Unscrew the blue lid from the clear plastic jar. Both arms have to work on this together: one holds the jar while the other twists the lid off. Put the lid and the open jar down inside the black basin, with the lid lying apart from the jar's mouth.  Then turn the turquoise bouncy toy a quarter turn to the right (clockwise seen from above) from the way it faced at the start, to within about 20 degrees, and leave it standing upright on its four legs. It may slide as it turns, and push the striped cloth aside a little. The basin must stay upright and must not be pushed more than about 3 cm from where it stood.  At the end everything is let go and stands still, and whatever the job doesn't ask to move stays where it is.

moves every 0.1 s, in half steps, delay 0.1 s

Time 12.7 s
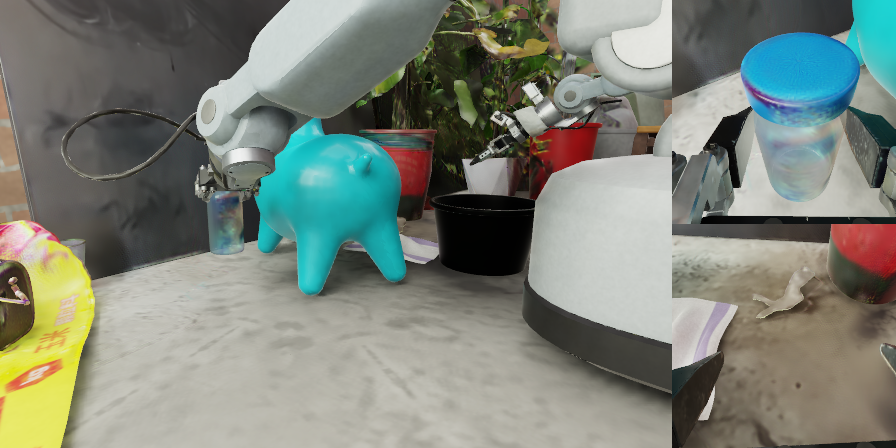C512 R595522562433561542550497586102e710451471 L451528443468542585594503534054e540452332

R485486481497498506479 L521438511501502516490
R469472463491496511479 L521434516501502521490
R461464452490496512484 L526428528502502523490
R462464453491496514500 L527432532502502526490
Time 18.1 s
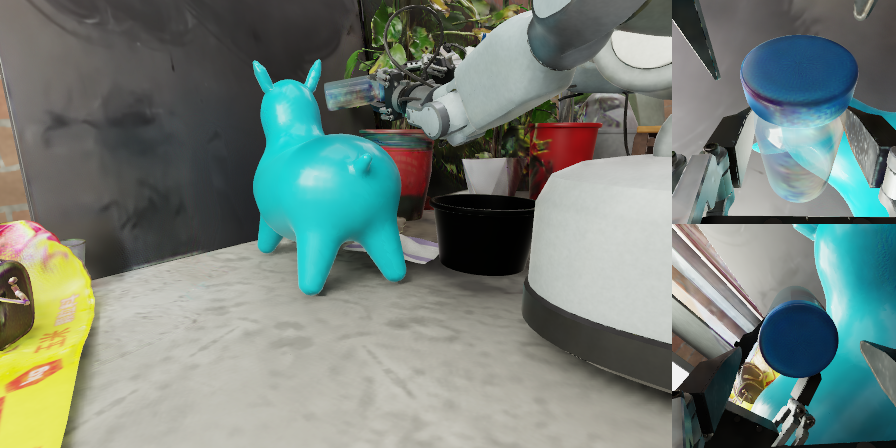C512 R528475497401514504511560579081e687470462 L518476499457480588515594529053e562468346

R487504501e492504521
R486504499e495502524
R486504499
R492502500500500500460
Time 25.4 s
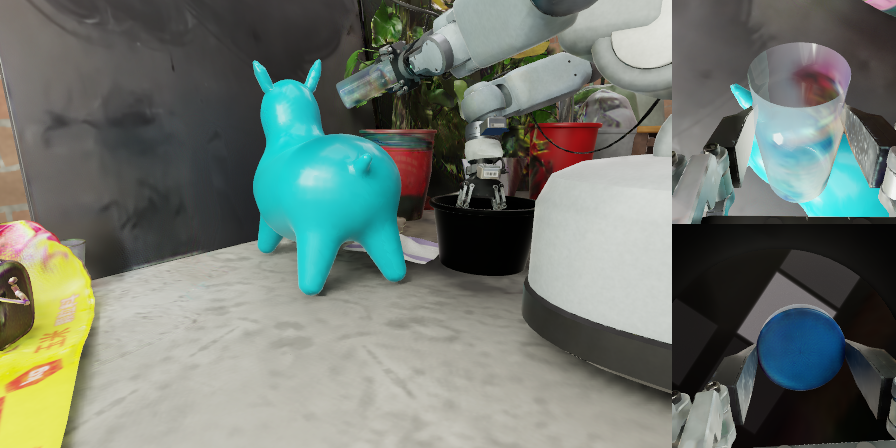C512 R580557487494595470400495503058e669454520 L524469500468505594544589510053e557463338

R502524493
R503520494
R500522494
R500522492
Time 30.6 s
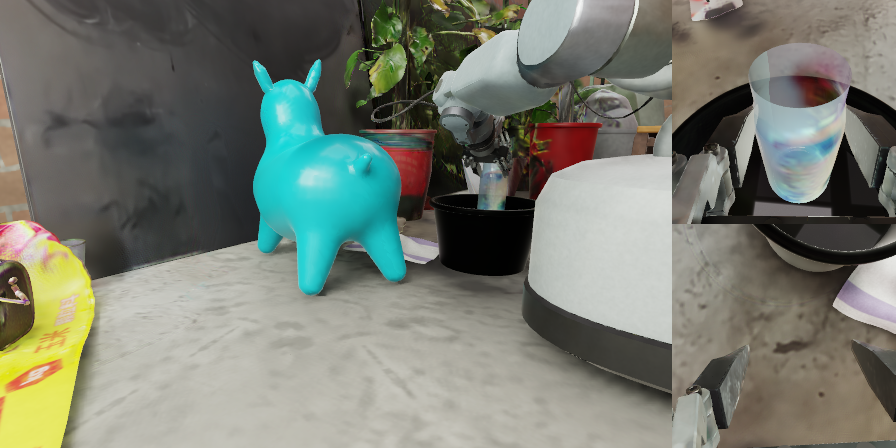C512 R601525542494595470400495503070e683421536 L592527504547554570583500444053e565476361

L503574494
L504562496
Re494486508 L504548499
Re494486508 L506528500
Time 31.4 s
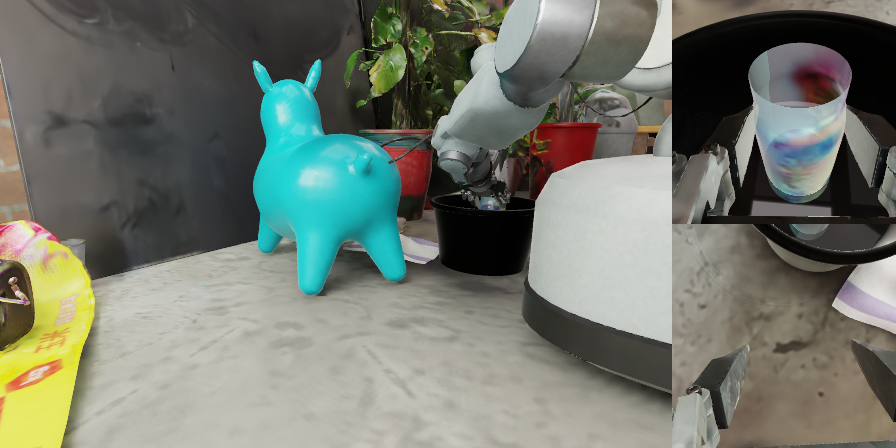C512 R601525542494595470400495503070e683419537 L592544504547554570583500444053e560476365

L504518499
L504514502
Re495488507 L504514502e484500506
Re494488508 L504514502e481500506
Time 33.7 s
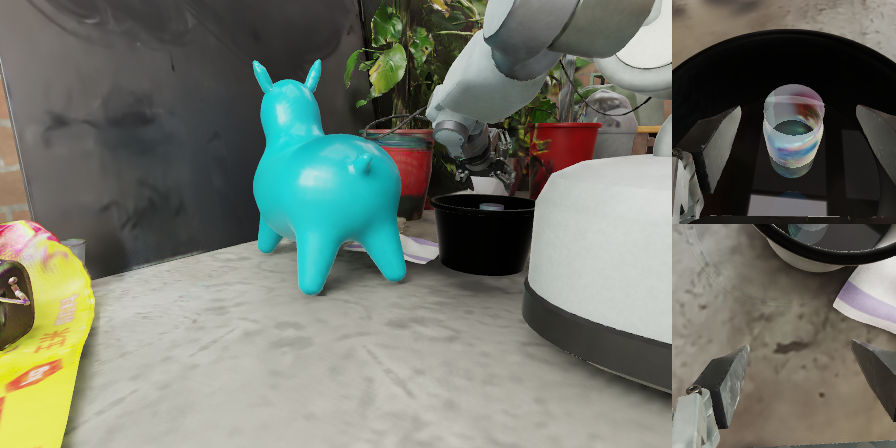C512 R601525542494595470400495503070e683417538 L587530495547555569583499444075e553471354

L488404487
L493402495
L496402501
L498436504
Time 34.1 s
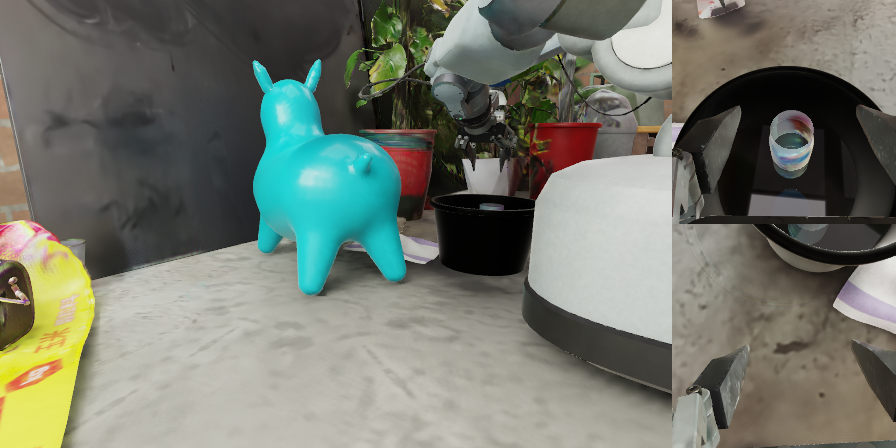C512 R601525542494595470400495503070e683417538 L586512492547555569583498445075e550468349

L496472504
L496496498
L496498498
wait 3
L495496507503498500500e497500503
L482486525507494499500e497502506
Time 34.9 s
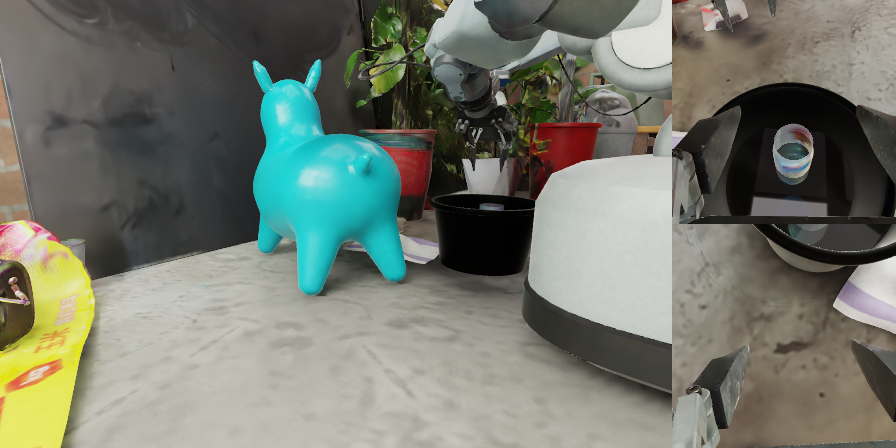C512 R601525542494595470400495503070e683417538 L585506493547554570583499445075e549468349

L464470550514486498500e495506513
L439454573523478495500e495508518
L417440587529470493500e492508524
L392428595531462493500e489510526
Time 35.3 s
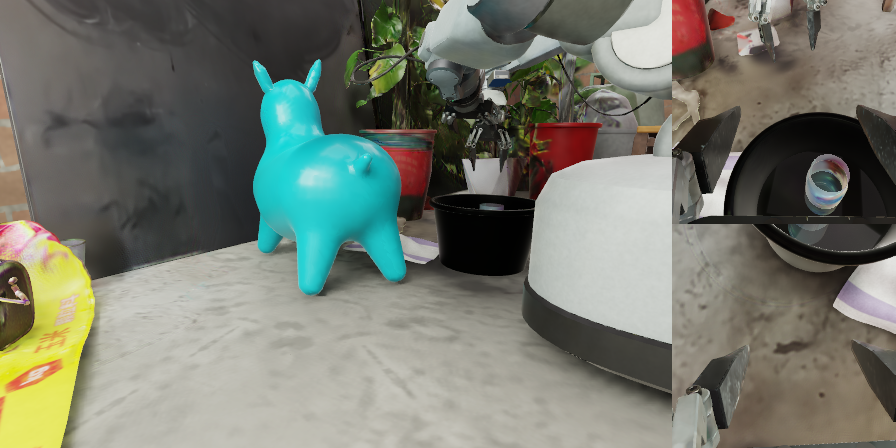C512 R601525542494595470400495503070e683417538 L576499504539543581589503455075e548469352

L370416595534456490500e489510532
L347408587536450486500e487510533
L324408572535444482500e487510536
L310412553535440479500e487510536
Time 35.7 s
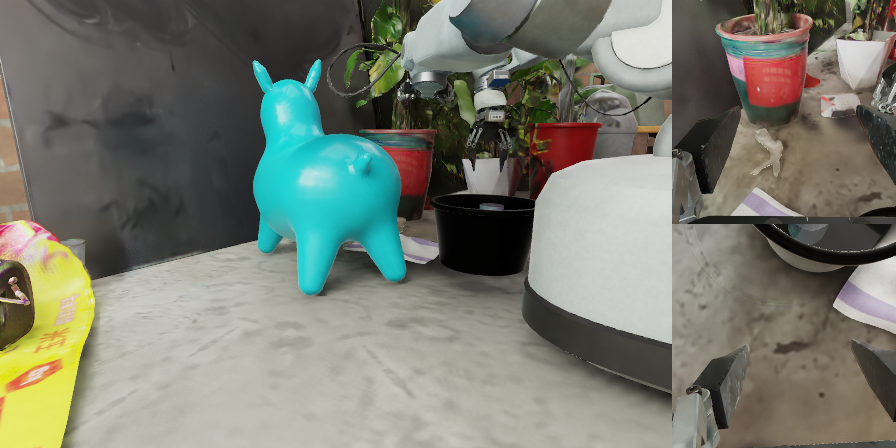C512 R601525542494595470400495503070e683417538 L543478524506515599600499494075e545471358

L302422530532438476500e486508538
L299440506529438473500e486508538
L304456485527440470500e486506535
L319478469522444468500e487504533
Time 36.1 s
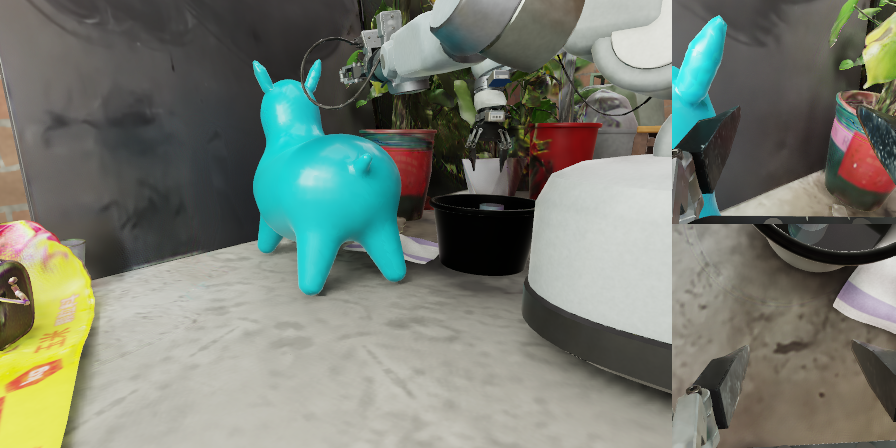C512 R601525542494595470400495503070e683417538 L507465526468498595593479531075e543472365

L340492460518448470500e487504531
L366506455515454472500e490504528
L397512459511464476500e492502524
L428516466508474482500e494502517
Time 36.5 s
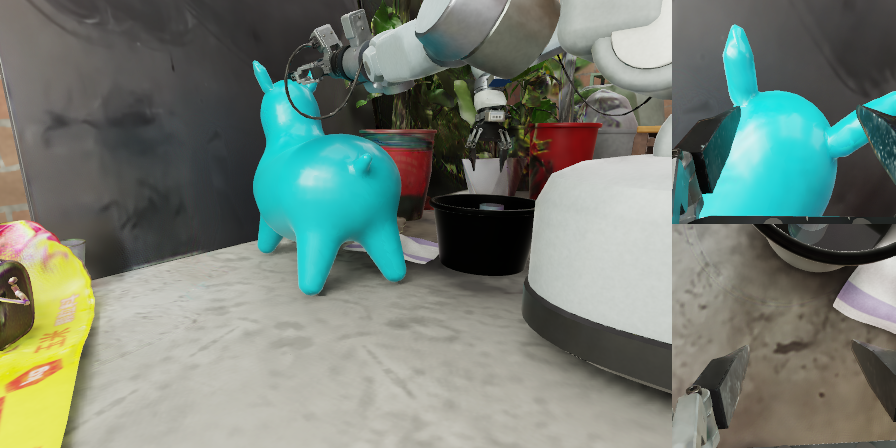C512 R601525542494595470400495503070e683417538 L476465517436497577570456556075e541473370

L460508480505484490500e497500511
L483504494502494496500e498500507
hold
hold
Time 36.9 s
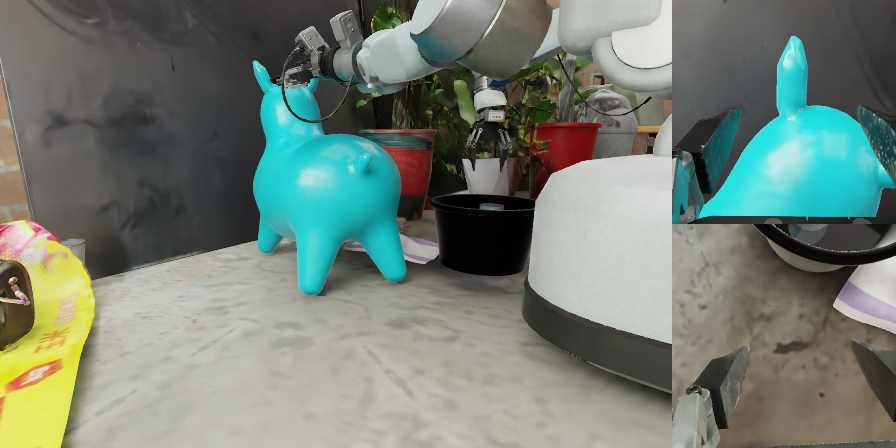C512 R601525542494595470400495503070e683417538 L468466513429500570561450561075e540473372

hold
hold
L479504519500500500485
L460508537500500500485
L469506526500498500489
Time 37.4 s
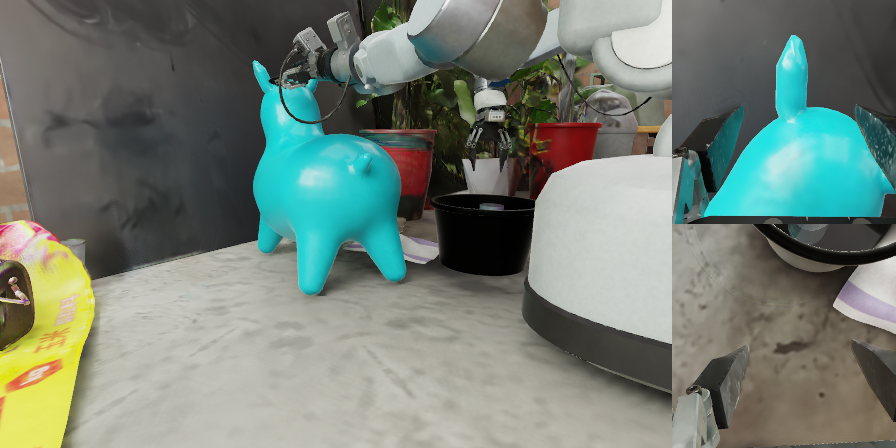C512 R601525542494595470400495503070e683417538 L466467516429500571561449561068e539473374

L472506523
L472504529
L468502530
L481502518
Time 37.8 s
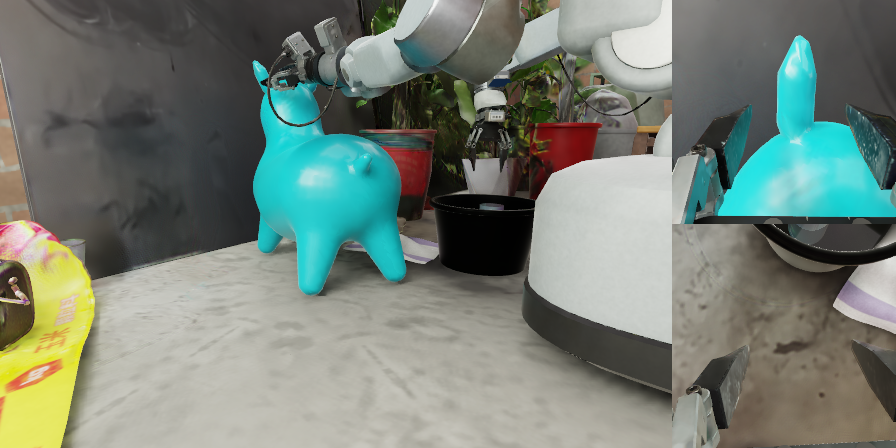C512 R601525542494595470400495503070e683417538 L460467522429500570561449561061e536473381

L484502512
L487502515
L484500515
L487502512
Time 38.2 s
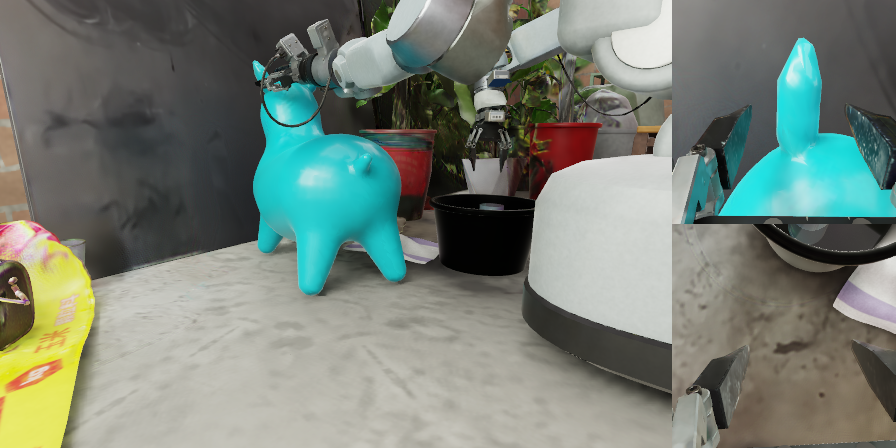C512 R601525542494595470400495503070e683417538 L457467525429500570561449561061e535472384

L488502511
L490502512e484492509
L490500512e483492508
L491500508
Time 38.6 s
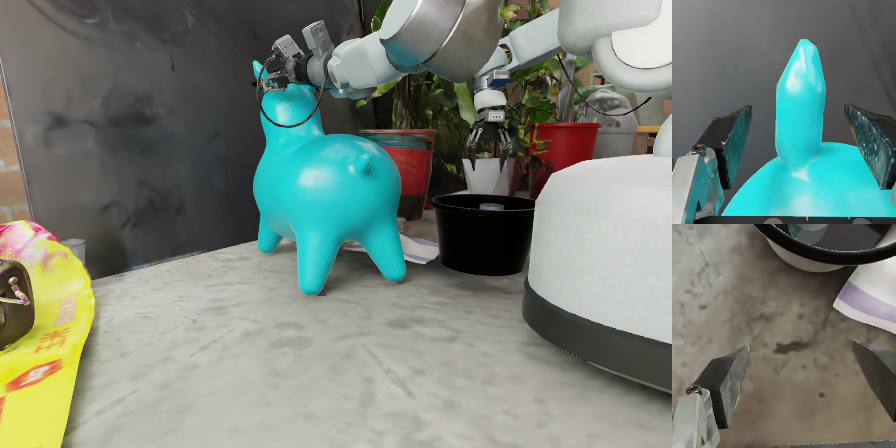C512 R601525542494595470400495503070e683417538 L454467527429500570560449561061e533471387

L496502504500500500460
L500504503500500500460
L501502501500502500460
L501502501500502500468
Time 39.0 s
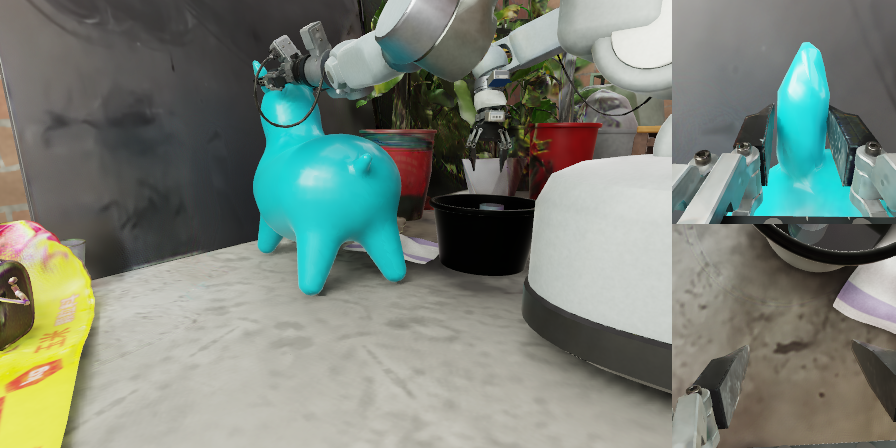C512 R601525542494595470400495503070e683417538 L453467528429500570560449561026e532471388

L501502499499500501474
L501502499499500501477
L503502500500500500478
L503502500500500500478
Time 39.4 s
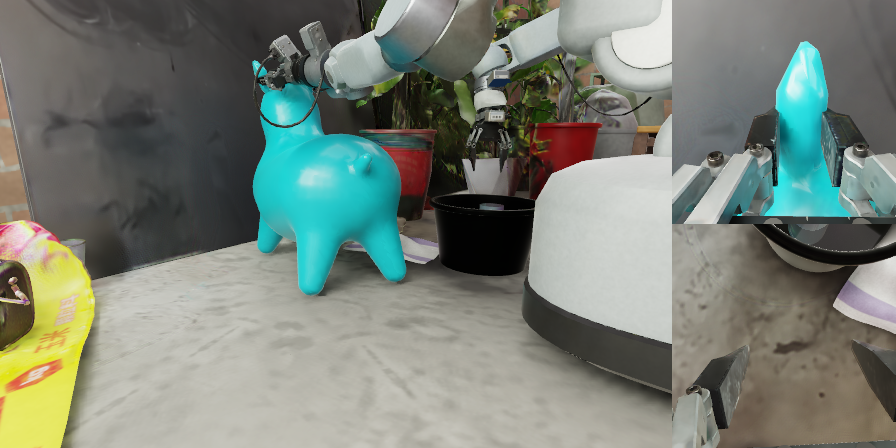C512 R601525542494595470400495503070e683417538 L453467528429500570561449561023e532471388

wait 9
L478506493502500493490
L452508487503500486490
L431512479503500483490
L425516474502498485490
L433518480501502486490
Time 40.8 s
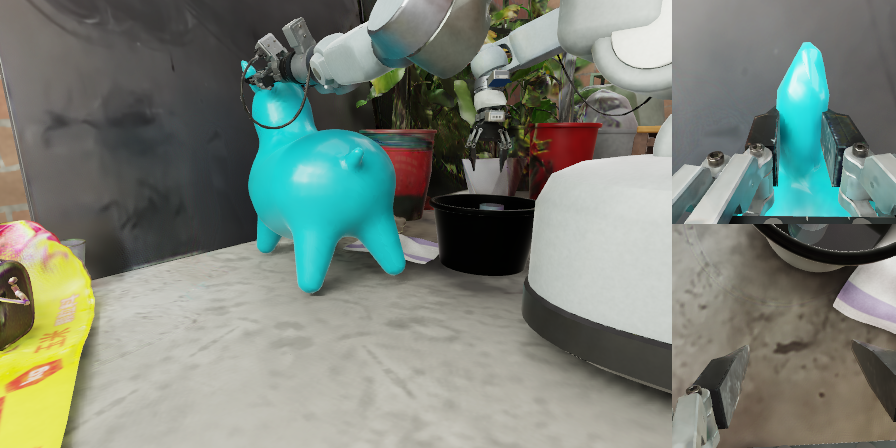C512 R601525542494595470400495503070e683417538 L445468526430503571557442558023e529470387

L440520485501506486490
L459520500498514489490
L478518512495524494490
L501516521494532500490
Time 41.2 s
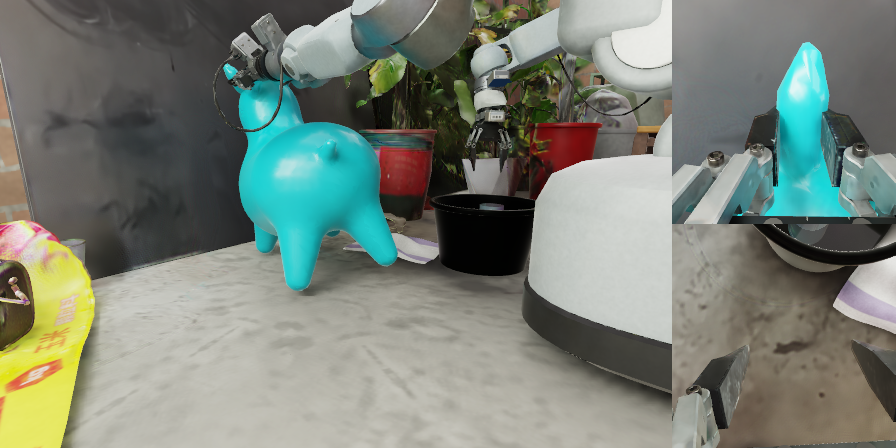C512 R601525542494595470400495503070e683417538 L437469527437507577557437552023e524467386

L512514522494534503490
L523512522494536503490
L526512519494536503490
L528512515496536504490
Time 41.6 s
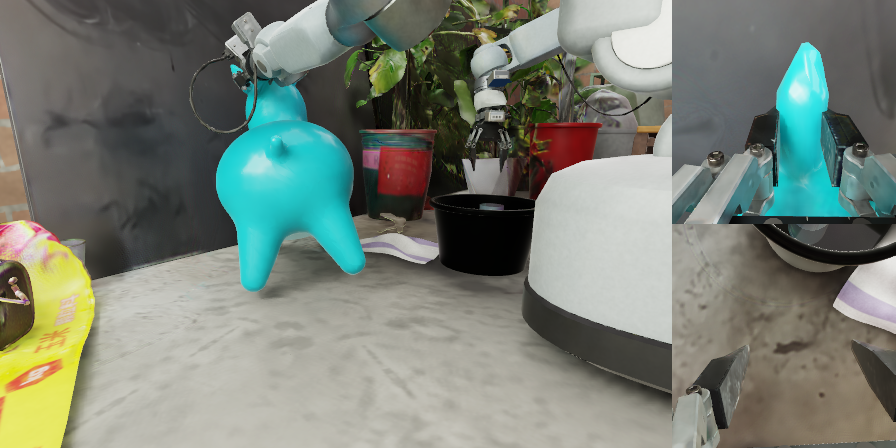C512 R601525542494595470400495503070e683417538 L442469532459508591570439537023e517462384

L529512514496536504490
L529512508496536504490
L530512505496536504490
L530510497498534504490
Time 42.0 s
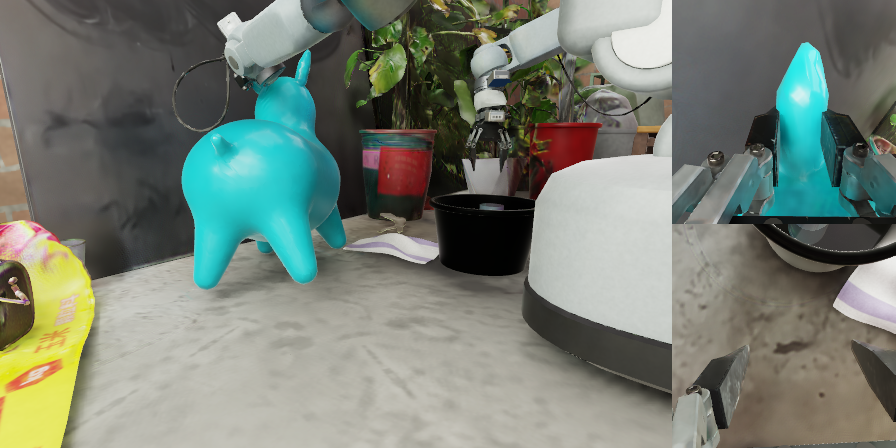C512 R601525542494595470400495503070e683417538 L451469536486507599579441516023e511456385

L532510490500532506490
L529510481503528506490
L528508477503524506490
L524508470504516507490
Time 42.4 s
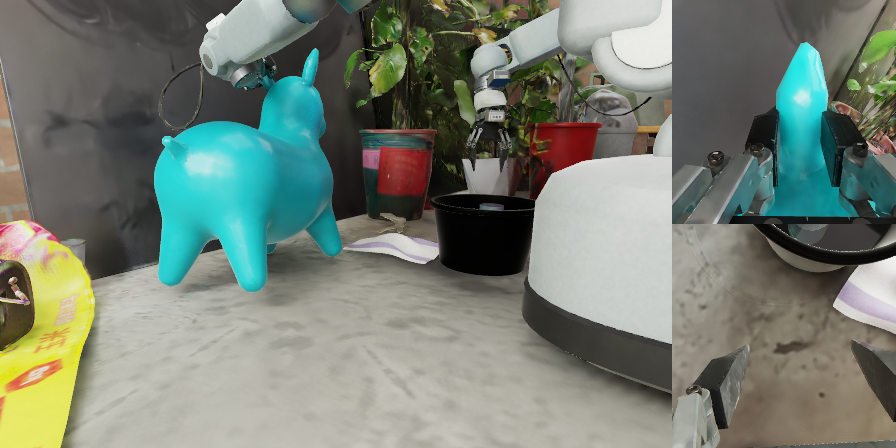C512 R601525542494595470400495503070e683417538 L458468534509504600583444495023e506451386

L523508466504510507490
L520506465505504506490
L520504468505502506490
L514492465507500502490
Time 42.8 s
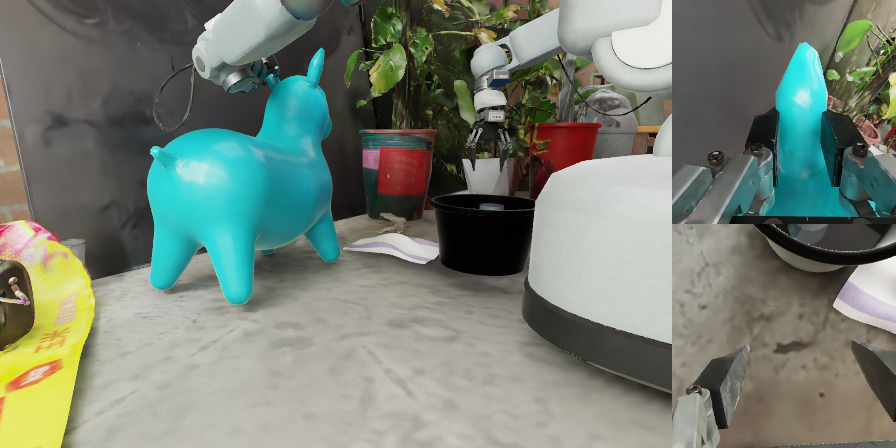C512 R601525542494595470400495503070e683417538 L463467528515500599585449487023e506451382

L506482462507500499490
L514472462508504500490
L523466460508508500490
L537472463507512499490
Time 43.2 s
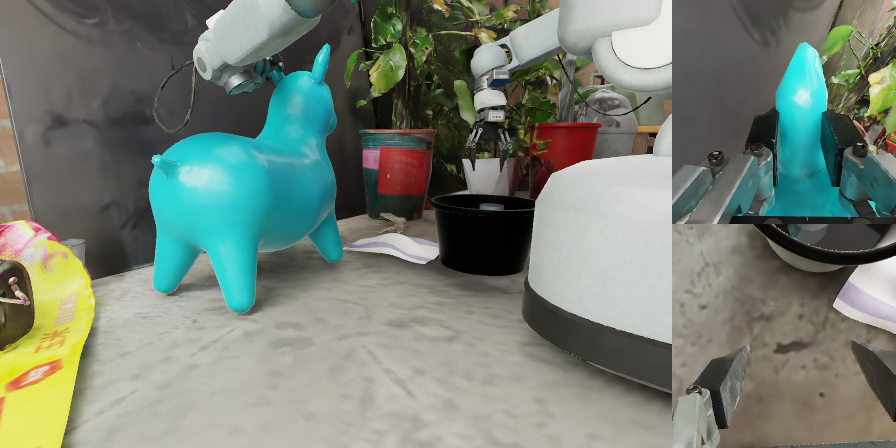C512 R601525542494595470400495503070e683417538 L467464521517495598585450483023e507451375

L551480469506516500490
L566492474503522500490
L569496477500524500490
L539500486499514501490
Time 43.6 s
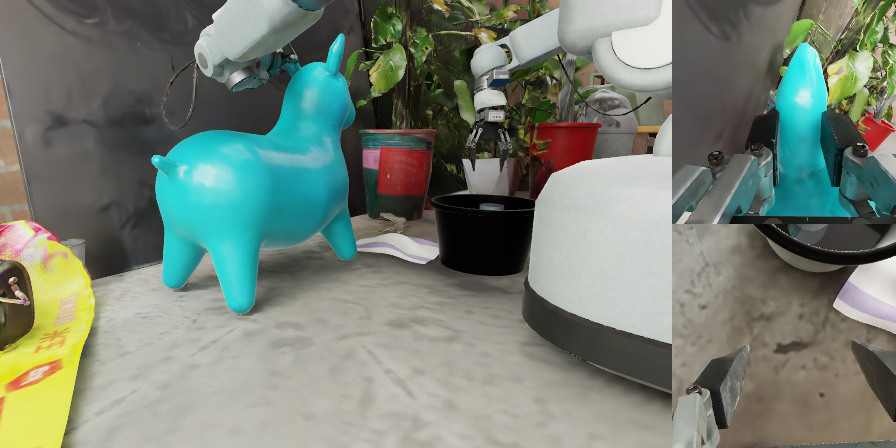C512 R601525542494595470400495503070e683417538 L478461515530492595582451470023e507450371

L539500483499512501490
L553498475500518500490
L540500482500514500490
L539502480500514500490
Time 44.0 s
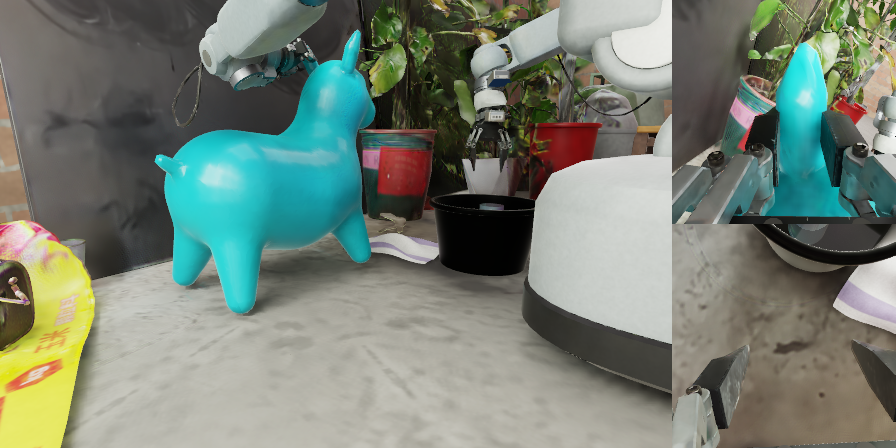C512 R601525542494595470400495503070e683417538 L488461512540492591578451461023e507449369

L552500471500518500490
L538502479499512501490
L536502477497514500490
L548502467499520499490
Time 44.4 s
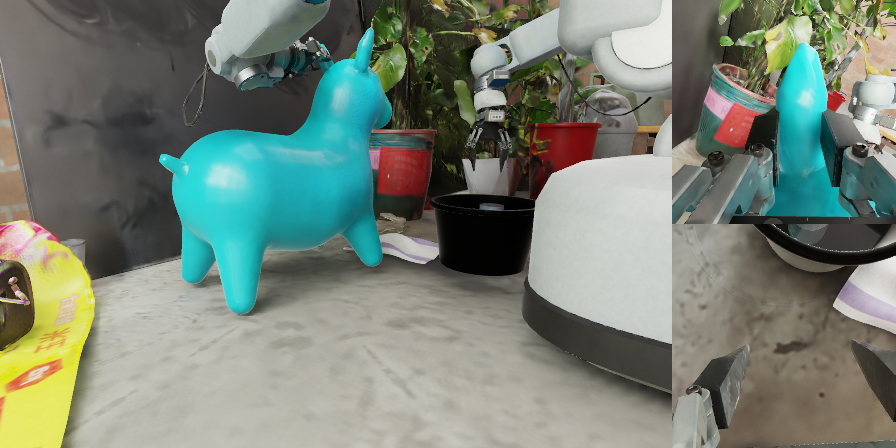C512 R601525542494595470400495503070e683417538 L497461509549492587574451453022e507449368

L535504476500514500490
L532504473499512501490
L547504462499518501490
L535504470499514501490
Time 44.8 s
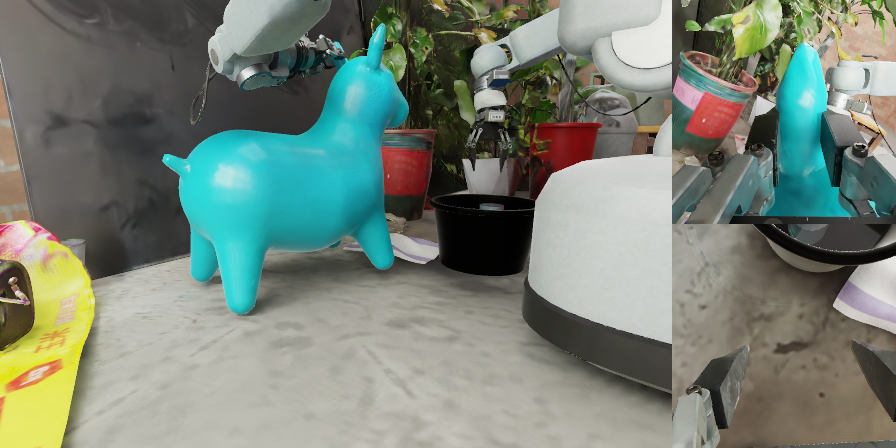C512 R601525542494595470400495503070e683417538 L507460504559491580568451445022e507448366

L535512476496512501490
L541514473496514501490
L533514477496512501490
L527516486496510501490
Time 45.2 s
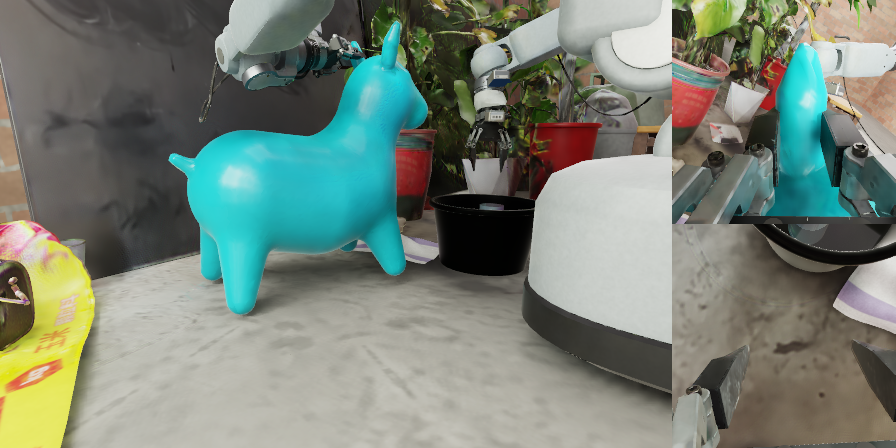C512 R601525542494595470400495503070e683417538 L515461499567493574562451439022e506447365

L525518488494508503490
L526520490494508503490e490486498
L517520495494506503490e489486500
L510520499494502503490
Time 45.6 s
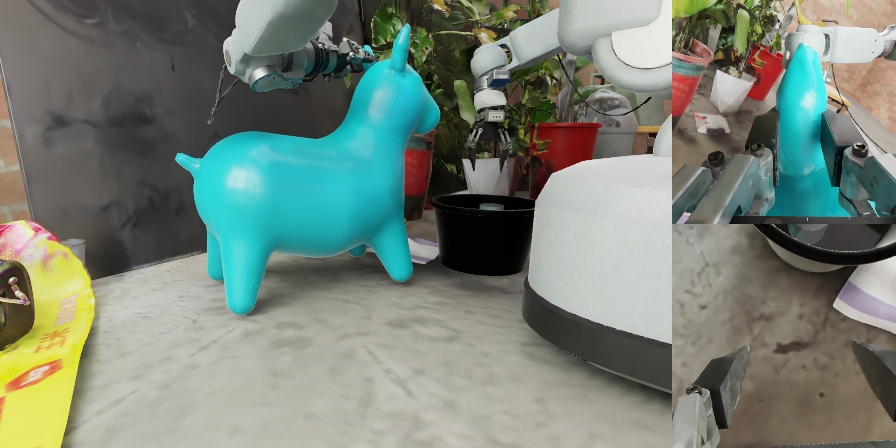C512 R601525542494595470400495503070e683417538 L522464498572495569559451436022e505446365

L506518500496500504490
L506516500496502504490
L501514499
L499514501
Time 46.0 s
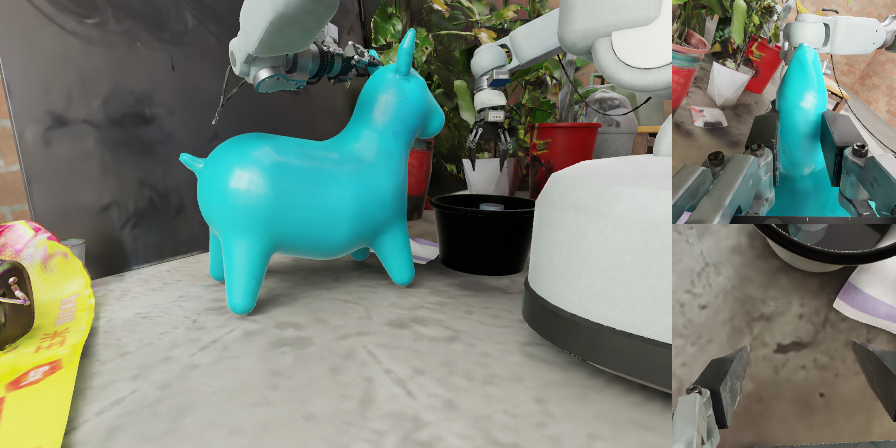C512 R601525542494595470400495503070e683417538 L524466498573497568558451436022e505446366

L497516503496498501490
L498518504
L496514501
L496510498e492490500
